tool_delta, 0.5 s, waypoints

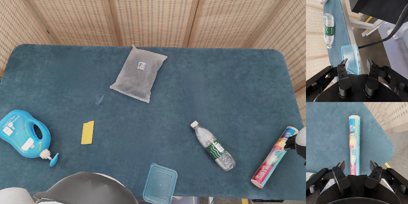R 507 688 85, 1 100 -1, 73 -1 -68, 68. L 12 808 -101, 38 58 72, -27 82 -51, 50. Camera 834, 1 93 38, 100 -1 0

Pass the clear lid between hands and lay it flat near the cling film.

R500500500500500500501 L501489543500500500501
